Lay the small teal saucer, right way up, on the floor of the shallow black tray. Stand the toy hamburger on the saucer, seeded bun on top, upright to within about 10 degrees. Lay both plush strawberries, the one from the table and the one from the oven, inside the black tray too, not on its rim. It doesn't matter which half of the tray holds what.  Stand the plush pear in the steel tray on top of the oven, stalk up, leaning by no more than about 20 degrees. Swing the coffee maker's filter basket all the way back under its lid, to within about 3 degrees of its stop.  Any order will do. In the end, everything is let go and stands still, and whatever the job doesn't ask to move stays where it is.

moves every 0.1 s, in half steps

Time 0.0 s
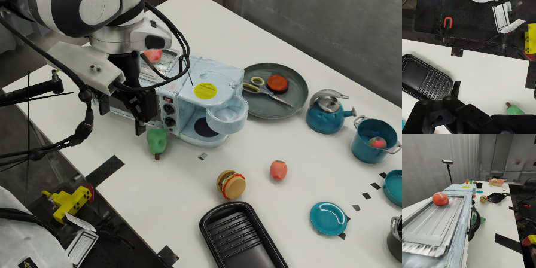C551 R463645372493598481418505557088e400570288

R522506518
R544510535502500499500
R563514552504500499500
R578516558
R587514560502500499500
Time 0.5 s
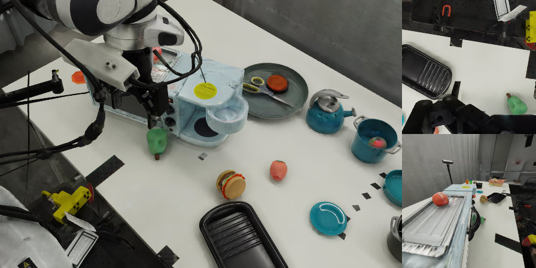C551 R469648379493598484418504558088e404567293

R590514559
R591514561502498499500
R591512561
R591512561501498498500
R590512559501498498500
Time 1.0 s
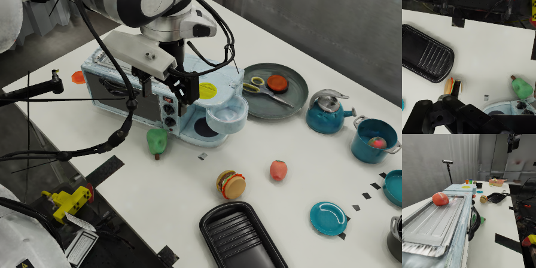C551 R482651390493599486419503558088e415563305

R590514559503496497500
R590514559
R590514559501498498500
R591514561501498498500
R591514561
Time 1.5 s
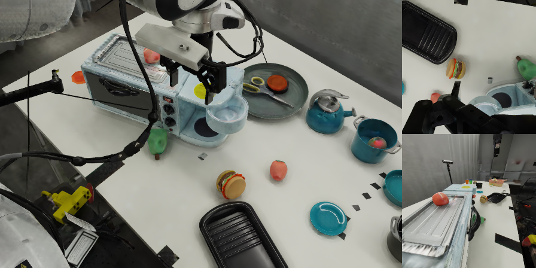C551 R496654401494599489418502558088e426562317

R591514561501496498500
R591516561503496497500
R591516561
R590516559503498497500
R591516561
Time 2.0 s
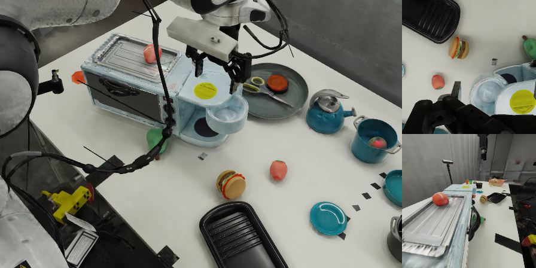C551 R509657412495600492418500558088e437564328

R593516560503498497500
R593516560
R588516557
R580514551501496498500
R569512544
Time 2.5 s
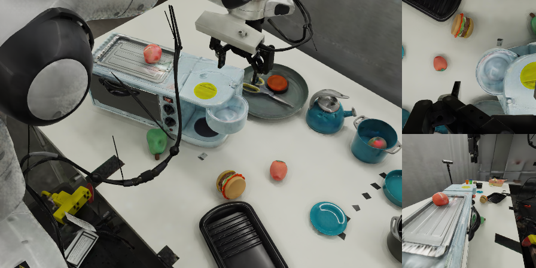C551 R522660422495600495418499557088e447568337

R552508528
R544504522
R538502516499498498500
R535502513
R532502509
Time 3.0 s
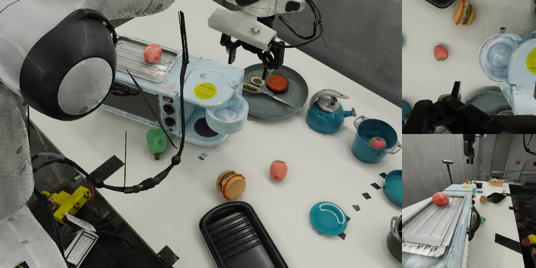C551 R528661427496600496418499557088e452572342

R529502508
R529502506
R527502507
R526502505498498499500
R521502500
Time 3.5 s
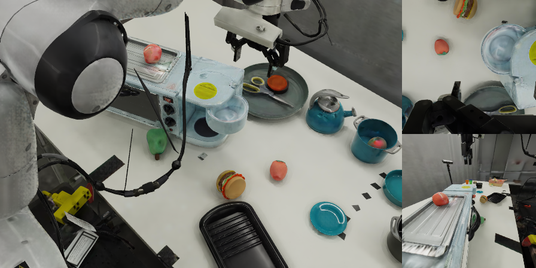C551 R531662430496600497418499557088e454574344

R515502495
R512500492
R512498490
R512498490
R512498490
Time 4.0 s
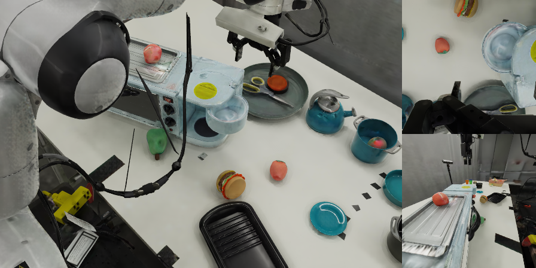C551 R532662430497600497418499557088e455574345

R508500491
R505500494
hold
hold
hold
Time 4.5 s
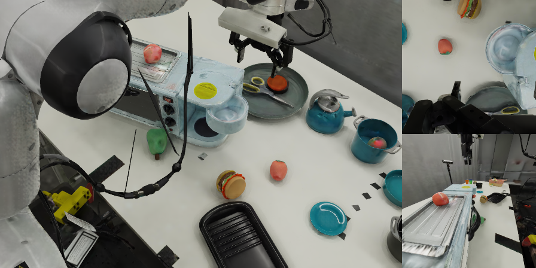C551 R533662429497600495418500557088e455574345

hold
hold
R503520495510486499460
R505538488518472497460
R508558483526462496460
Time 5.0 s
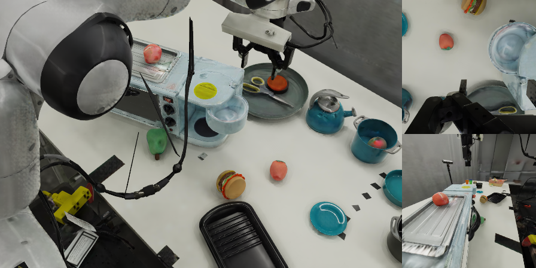C551 R535665429498600498413499549069e455574344

R501566477533458499460
R494562473535458498460
R489556470537458497460
R485552471536458496460
R485550471536458496467
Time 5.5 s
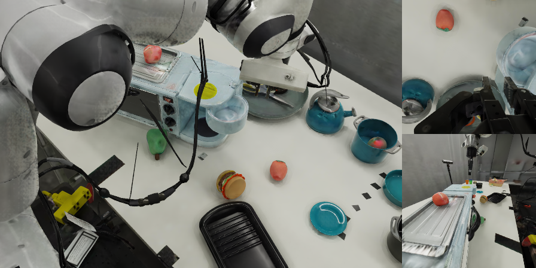C551 R538679426496599517402493520018e457573340

R485550471536458496477
R490550472536458494488
R493552471536458494500
R496552472533458492500
R501556475533460492500
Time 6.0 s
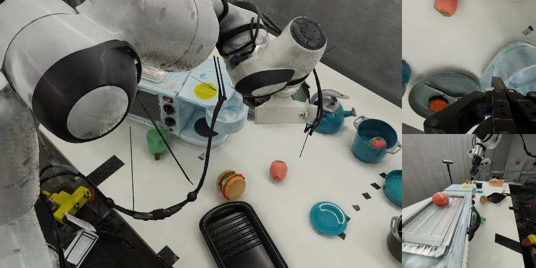C551 R537689421489593534401493488000e459573337

R504560478533460492500
R502568485529466493500
R500572492526474495500
R489574505517486495500
R478572517511494495500
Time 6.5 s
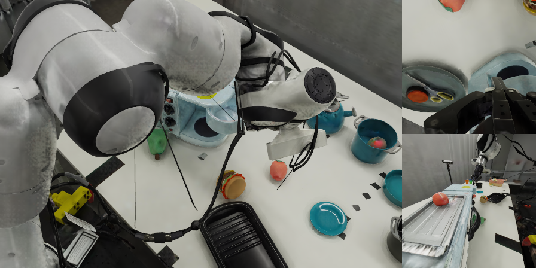C551 R537700418482588545406497467000e466577336

R464550525505500496500
R454528528503504497500
R447508518503506497500
R442498507503506495500
R436494496501508496500
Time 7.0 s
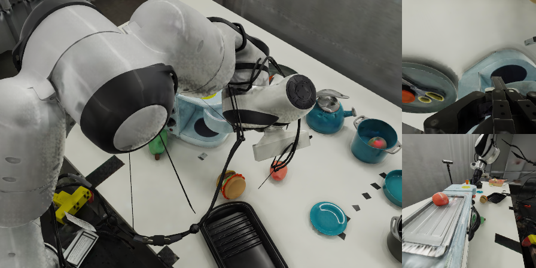C551 R529708425480586546407498464000e468579339

R431490491501508496500
R427486492501508496500
R427486494500506494500
R445486491498506494500
R453486495498506494500
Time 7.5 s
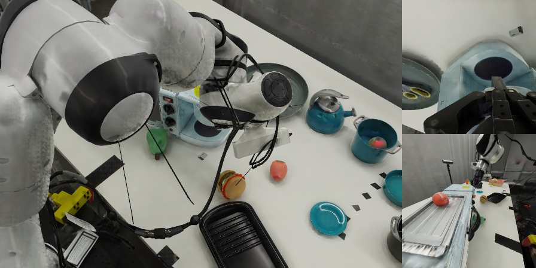C551 R518708427480586547407498463000e463576339

R460488497498508494500
R466488498499510496500
R470490498499510496500
R475490499499510496500
R479490500499510496500
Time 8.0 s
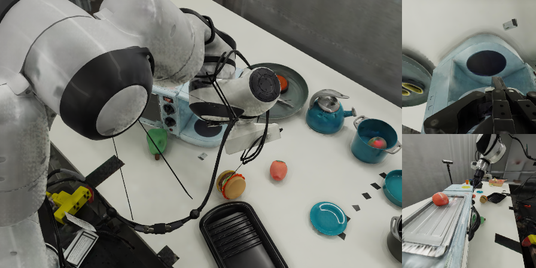C551 R513708429480586547407499462000e461575340

R484490496499510496500
R486490496499512496500
R485490498499512498500
R482490501499512498500
R482490503499510498500
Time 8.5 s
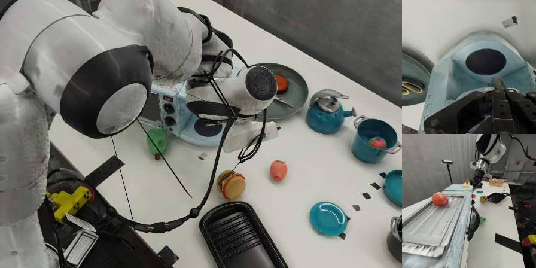C551 R512708430481586547407499463000e461575340

R482488503498510499500
R482488503499510498500
R482488503499510498500
R482488503499510498500
R482488503499510498500
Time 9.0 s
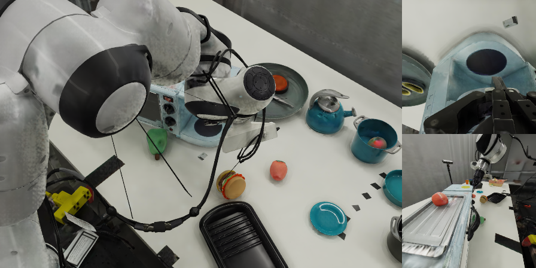C551 R512708430481586547407499464000e461575340

R482488503499508498500
R482488503
R485490505
R489492505
R494496508
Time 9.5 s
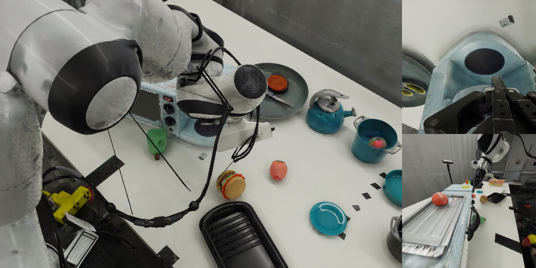C551 R510707430485587547405501468000e458573340

R496496507
R497498509
R497498509
R497498509
R497498509
R497498509
R498498509
R497498509
R497498509
R504482484501498502540
R511466459501498502540
R515442452499502502540
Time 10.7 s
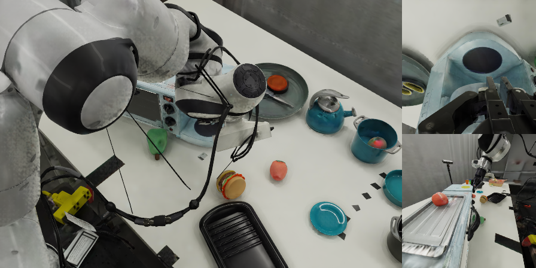C551 R509705429484587547405500467018e456572339

R525424445494508502540
R526398467486520502540
R524384489478528502540
R510388512473532502536
R500398529473534502526
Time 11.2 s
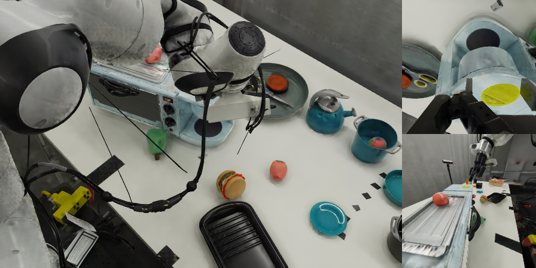C551 R510687430488589543402497480062e446567333

R487432535475532501516
R484462536476530503506
R477492536476528503500
R474506539478526502500
R473514543478526502500
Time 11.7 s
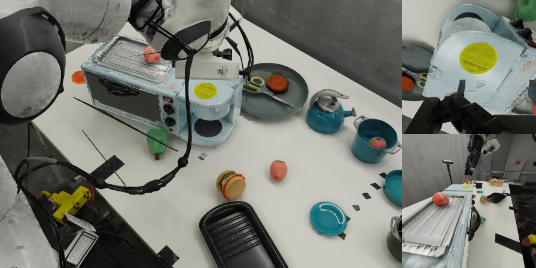C551 R497675443495594533400495501078e439565333

R474516547478526502500
R477518550478526502500
R478520554478526502500
R481520556478526502500
R482520558477526500500
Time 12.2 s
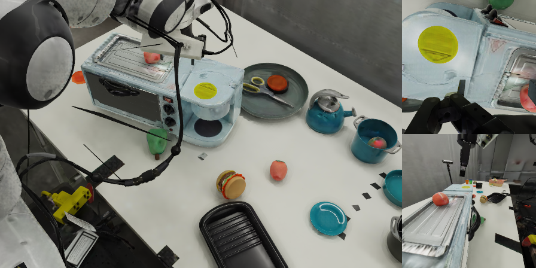C551 R483674454498597523402494518078e439567338

R484520559477526500500
R485522561477526500500
R487522562477526500500
R490524564477526500500
R514524546481520499500
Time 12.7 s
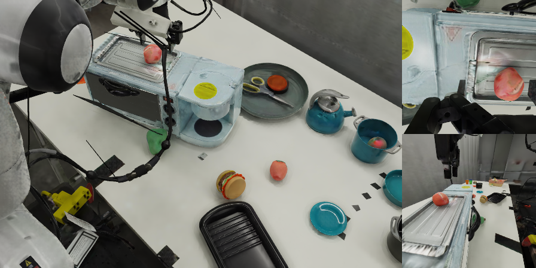C551 R469673466498599514406494533078e441571347

R519526542481518499500
R523526537482518497500
R523526537482518497500
R533526526484512496500
R536528523486510496500
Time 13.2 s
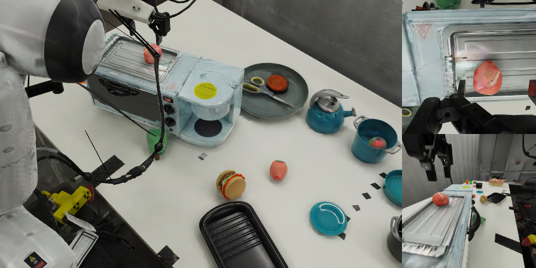C551 R461673473497600508409494541078e443575354

R543528519486510496500
R544528516486510494500
R546528514488510493500
R548528513488508493500
R549528511488508493500
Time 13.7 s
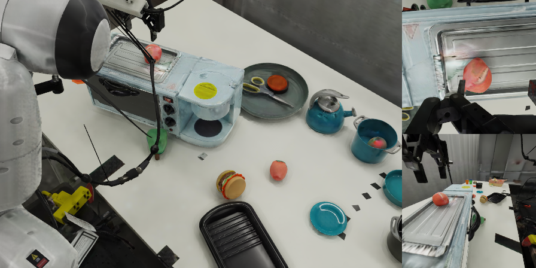C551 R458673477497600505411495545078e443577358

R551528510488508493500
R551528510488508493500
R554530505489506493500
R557530502491504492500
R562530496491504492500
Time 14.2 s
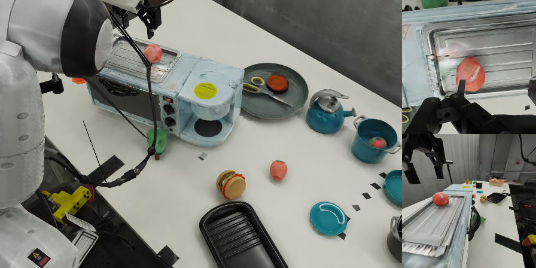C551 R456673479497600503412496548078e443579361

R563530494491504492500
R565530493491504492500
R563530494491502492500
R553526495493502496500
R533518499
